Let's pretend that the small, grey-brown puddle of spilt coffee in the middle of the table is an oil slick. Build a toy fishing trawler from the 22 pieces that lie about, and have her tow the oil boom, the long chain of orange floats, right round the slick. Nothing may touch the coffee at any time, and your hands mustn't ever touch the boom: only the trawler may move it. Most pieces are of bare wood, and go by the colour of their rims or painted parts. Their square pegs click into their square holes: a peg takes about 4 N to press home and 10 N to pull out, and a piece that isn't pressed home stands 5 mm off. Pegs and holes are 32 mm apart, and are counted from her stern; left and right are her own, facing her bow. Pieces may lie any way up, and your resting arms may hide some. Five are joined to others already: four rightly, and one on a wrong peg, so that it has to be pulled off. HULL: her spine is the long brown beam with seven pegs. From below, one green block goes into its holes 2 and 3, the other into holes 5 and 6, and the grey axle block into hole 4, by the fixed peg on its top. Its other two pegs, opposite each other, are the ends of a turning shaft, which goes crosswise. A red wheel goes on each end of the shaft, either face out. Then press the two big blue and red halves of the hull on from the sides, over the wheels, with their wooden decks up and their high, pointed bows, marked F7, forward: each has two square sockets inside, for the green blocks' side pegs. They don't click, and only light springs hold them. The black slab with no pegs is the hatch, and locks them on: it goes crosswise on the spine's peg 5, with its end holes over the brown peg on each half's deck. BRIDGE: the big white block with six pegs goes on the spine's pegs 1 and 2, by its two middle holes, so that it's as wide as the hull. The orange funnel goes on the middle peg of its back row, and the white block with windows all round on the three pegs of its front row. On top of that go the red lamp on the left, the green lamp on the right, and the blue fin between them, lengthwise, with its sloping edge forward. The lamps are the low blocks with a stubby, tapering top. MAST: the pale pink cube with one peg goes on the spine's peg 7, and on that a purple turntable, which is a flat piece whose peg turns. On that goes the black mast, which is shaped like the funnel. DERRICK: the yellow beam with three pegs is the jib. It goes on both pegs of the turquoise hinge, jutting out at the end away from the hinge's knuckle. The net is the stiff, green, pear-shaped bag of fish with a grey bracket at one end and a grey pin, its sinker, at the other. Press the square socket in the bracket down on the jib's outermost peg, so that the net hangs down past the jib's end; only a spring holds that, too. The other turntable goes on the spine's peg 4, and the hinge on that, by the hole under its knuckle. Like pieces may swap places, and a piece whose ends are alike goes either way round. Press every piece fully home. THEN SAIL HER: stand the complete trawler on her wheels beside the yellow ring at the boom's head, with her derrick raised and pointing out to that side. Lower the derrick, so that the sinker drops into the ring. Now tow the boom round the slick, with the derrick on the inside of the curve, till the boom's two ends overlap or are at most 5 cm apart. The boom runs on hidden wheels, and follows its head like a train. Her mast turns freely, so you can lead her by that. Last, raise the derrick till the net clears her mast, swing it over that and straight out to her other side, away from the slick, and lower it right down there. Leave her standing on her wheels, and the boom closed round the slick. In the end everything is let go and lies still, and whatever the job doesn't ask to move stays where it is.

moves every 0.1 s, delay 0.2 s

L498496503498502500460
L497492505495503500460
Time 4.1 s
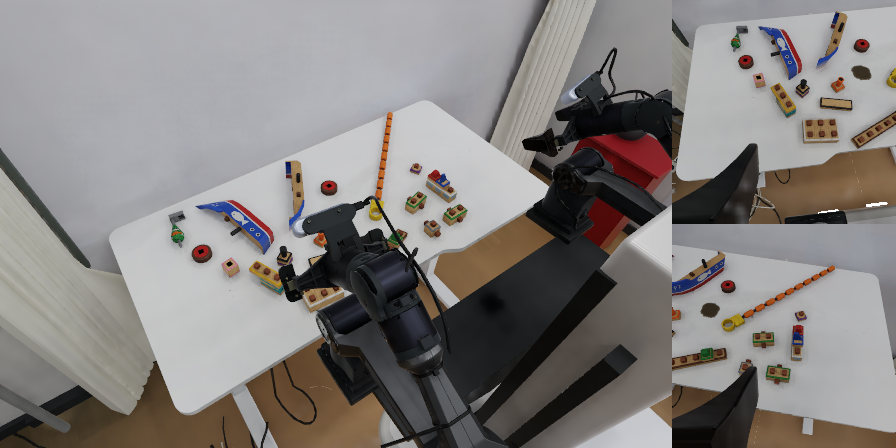C549 R609642446448562559572494569126 L493641359464569562588502548124

L492482514490507500460
L488474522486511500468
L485473531484513500481
L483476536484513501494
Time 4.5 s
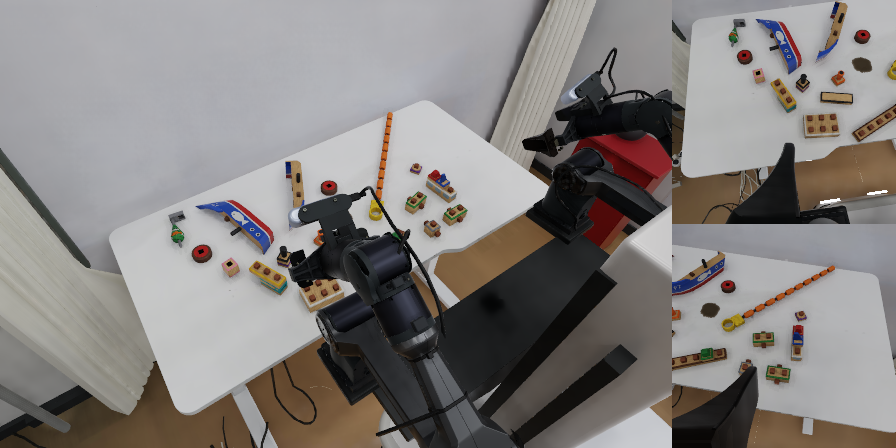C549 R609642446448562559572494569126 L491639361467575558589505544071

L486483530489510501500
L487487533490510501500
L487490538490511501500
L488492537491511501500
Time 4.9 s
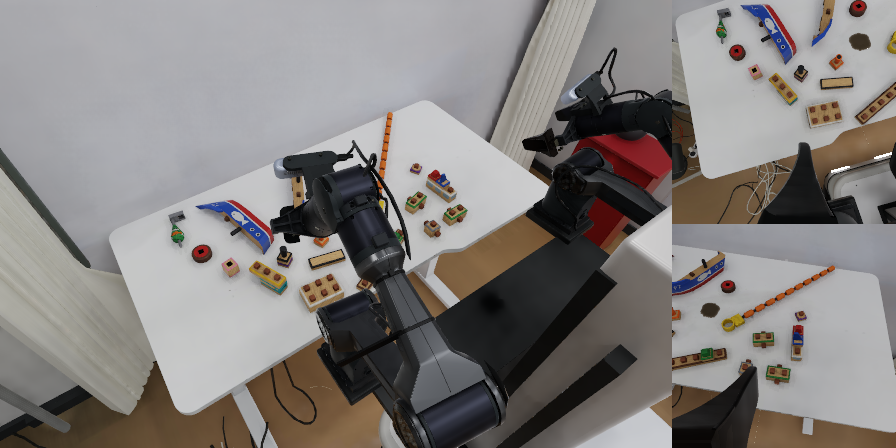C549 R609642446448562559572494569126 L487633370475585546594511531059

L489496540491511501500
L489499543490512502500
L489501543491511502500
L490505544491511502500
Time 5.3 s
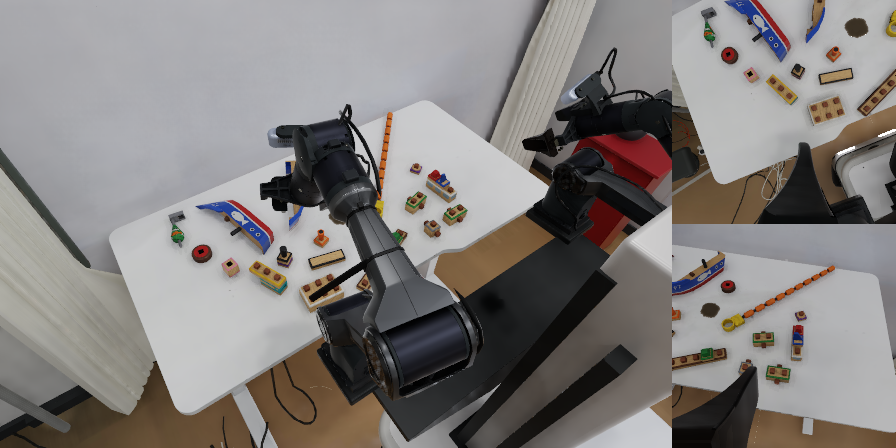C549 R609642446448562559572494569126 L483632381480591537597513519059

L492509544491512501500
L493512545491512501500
L496508532494509501500
L497510532495508501500
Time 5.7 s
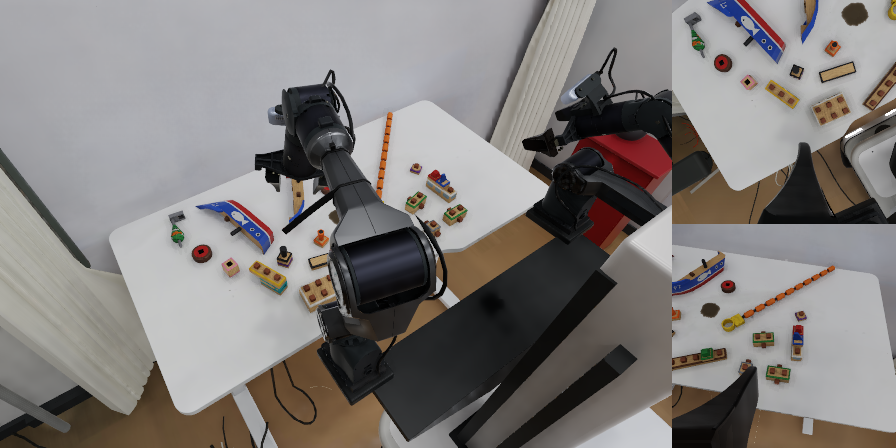C549 R609642446448562559572494569126 L480635393484595526599515506059

L498514535494509501500
L498519541492511501500
L499514531495508501500
L500516529495508501500
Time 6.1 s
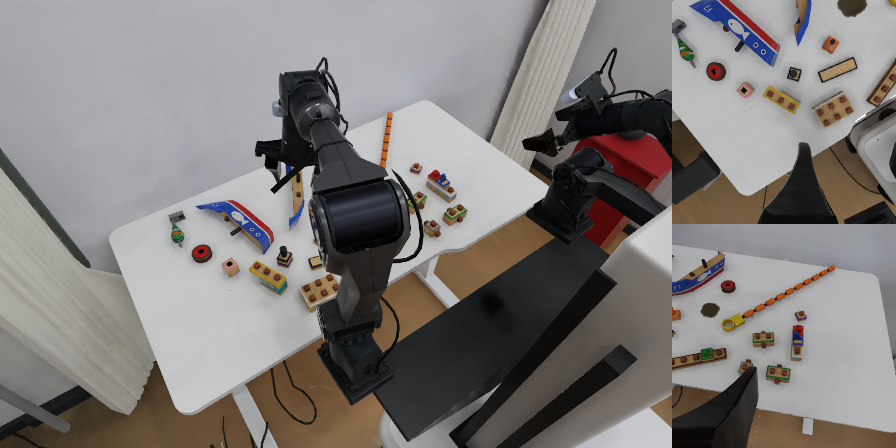C549 R609642446448562559572494569126 L478640403487598517599514495059

L501520531495509501500
L502525536493511501500
L502518528496508501500
L503520527496508501500
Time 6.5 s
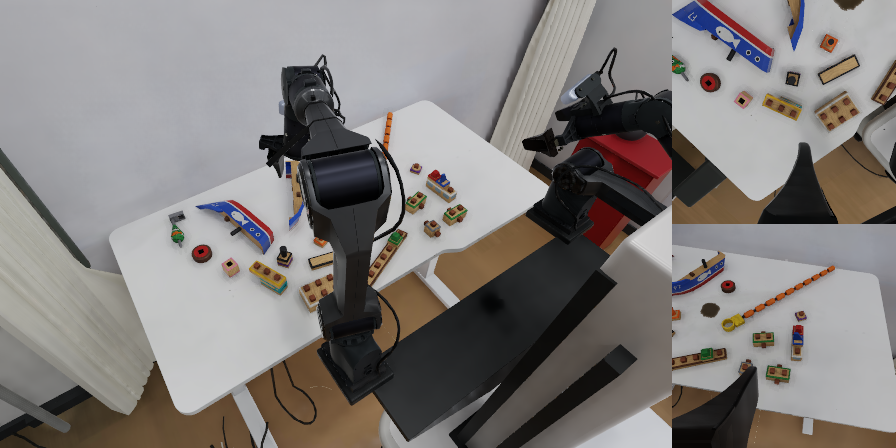C549 R609642446448562559572494569126 L478647412488599509598514485059

L504524528495509501500
L506530532494510500500
L505521524496508500500
L506523523496508500500
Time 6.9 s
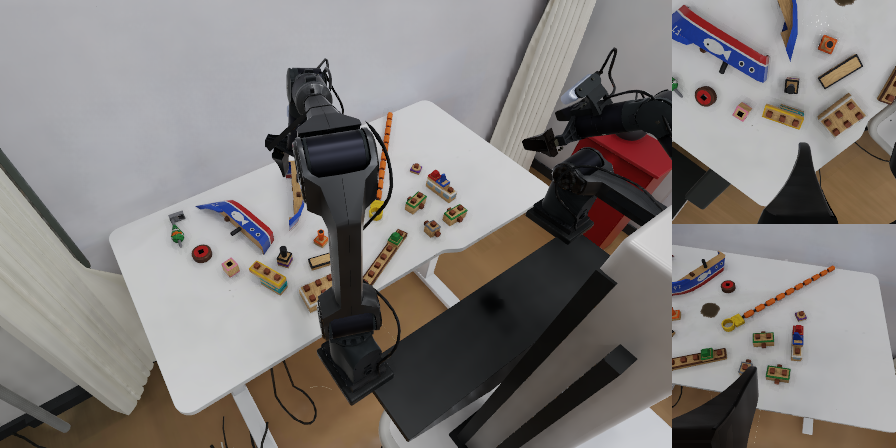C549 R609642446448562559572494569126 L479655420488599502596512476059

L507527524495509501500
L508534527494510501500
L507525520496508501500
L507525518496507500500
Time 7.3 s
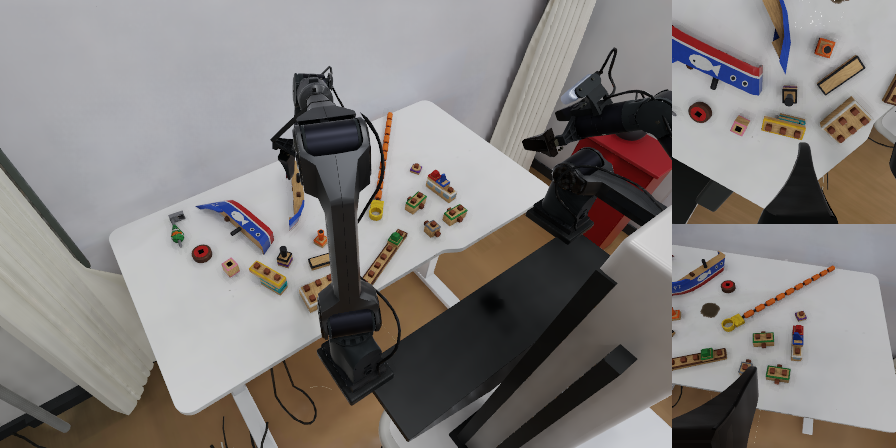C549 R609642446448562559572494569126 L480664426489599495594509468059

L508529519496508500500
L510536521494510500500
L508527516496508500500
L509527515497507500500
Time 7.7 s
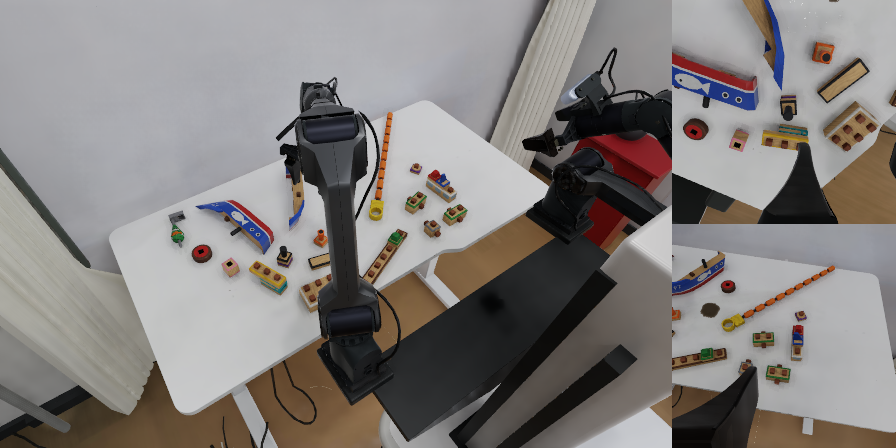C549 R609642446448562559572494569126 L482674431488599489591506460059

L509531515497507501500
L511538516495509501500
L509528512497507500500
L508529510497507500500
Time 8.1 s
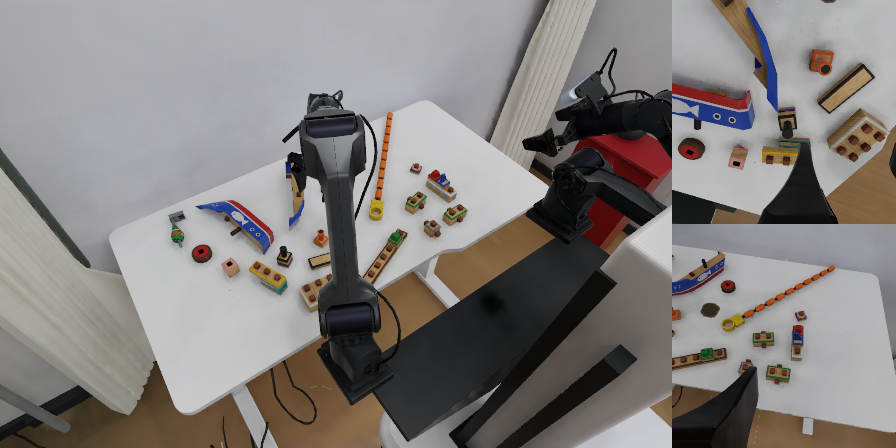C549 R609642446448562559572494569126 L484685434487598483588504453059

L508533510498506500500
L509540511497507500500
L508529509498505500500
L506527508500504500500
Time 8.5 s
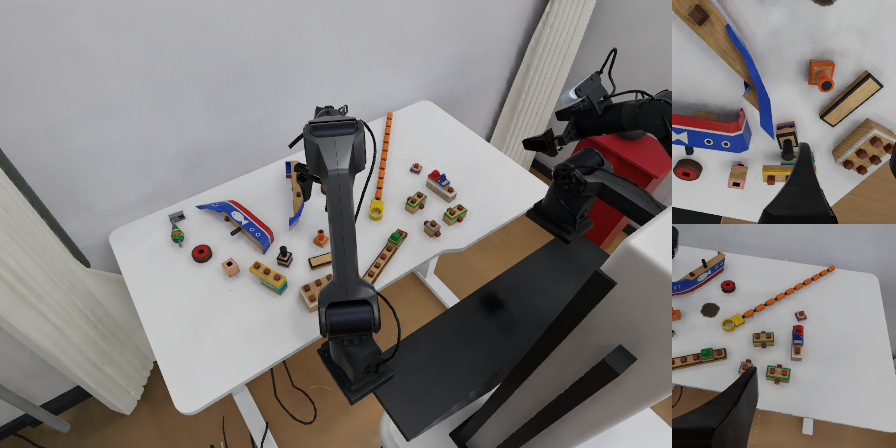C549 R609642446448562559572494569126 L486696436486597479585501448059

L505525507501503500500
L504526507501503500500
L505523506
L505519506
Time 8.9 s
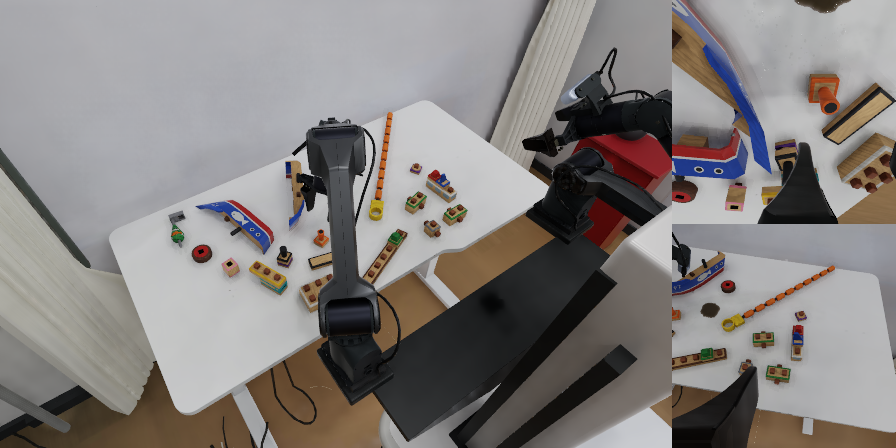C549 R609642446448562559572494569126 L487705437486596477584499445059

L504514505
L504511505
L503510505
L503510504
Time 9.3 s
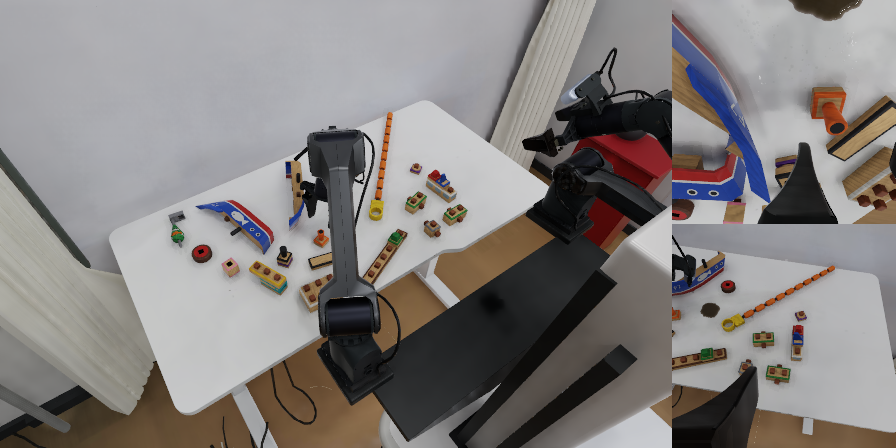C549 R609642446448562559572494569126 L487711437486596477583499444059

L504511504
L503510504
L503509504
L503506504
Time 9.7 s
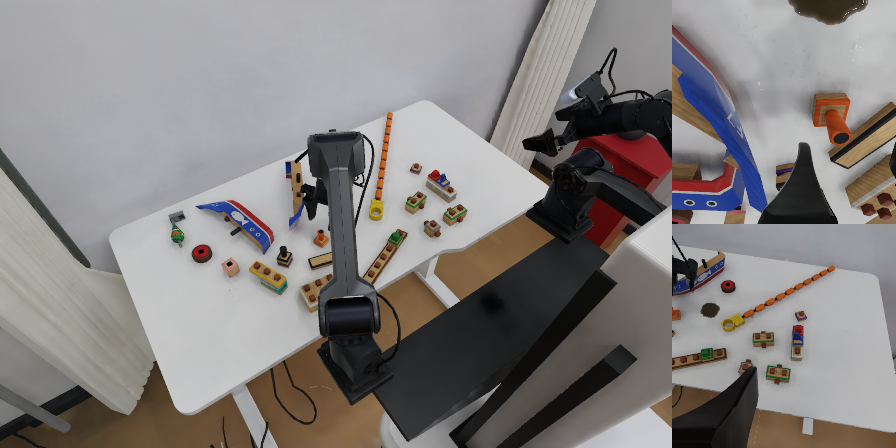C549 R609642446448562559572494569126 L487714437486596477583499444059

L503503504
L503502505
L503501504
L503501504
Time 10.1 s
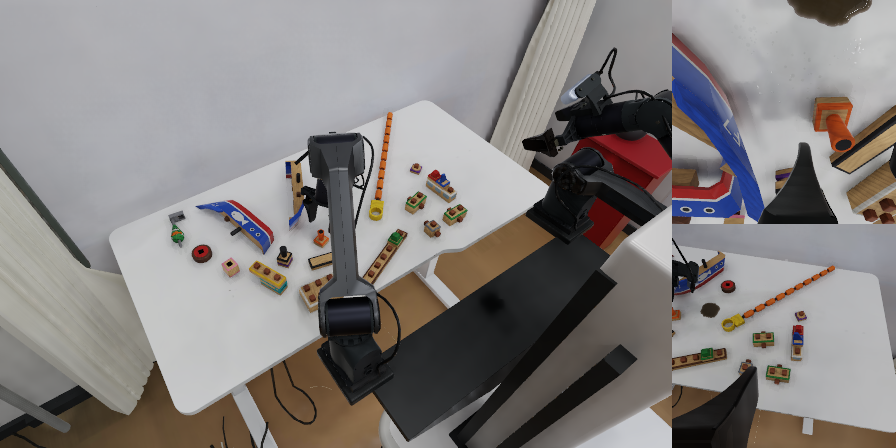C549 R609642446448562559572494569126 L487716437486596477583499444059

L503501504
L503501504
L502501502
hold
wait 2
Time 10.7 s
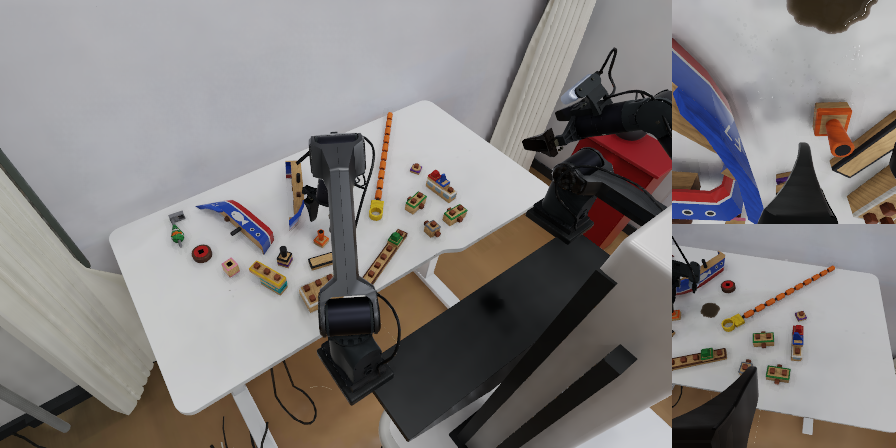C549 R609642446448562559572494569126 L488716438486597478583500444059

hold
L500507498
L499514497
L499520495
L498521494
L498519493
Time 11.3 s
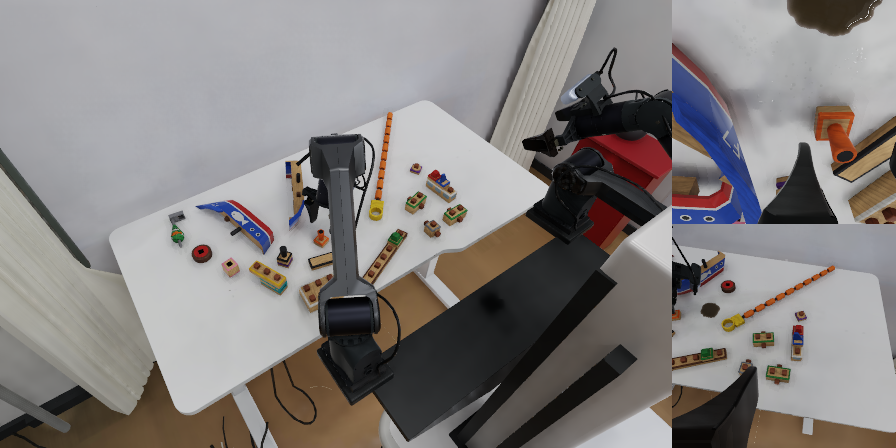C549 R609642446448562559572494569126 L488718438485597479582500443059

L497516492
L497513492
L497508493
L496507493
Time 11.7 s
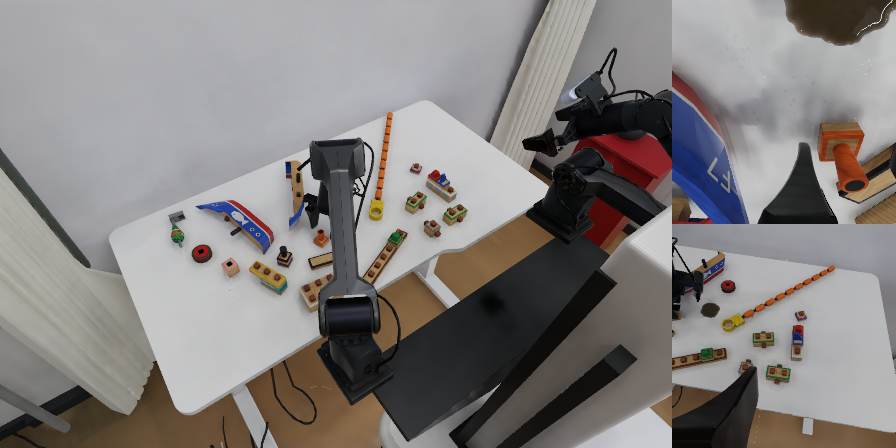C549 R609642446448562559572494569126 L488724438485597480582500443059

L496508493
L495510493
L495511492
L495508492
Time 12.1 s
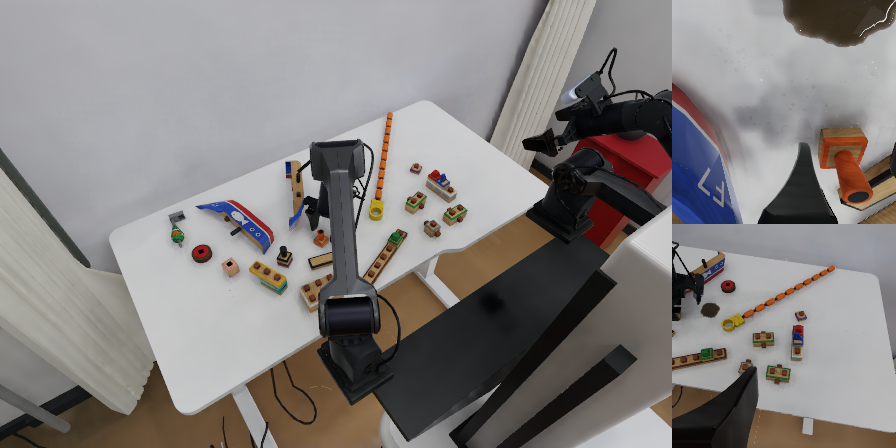C549 R609642446448562559572494569126 L488726437485597480582500443059

L496505493
L496503494
L496502494
L496502494498499500460
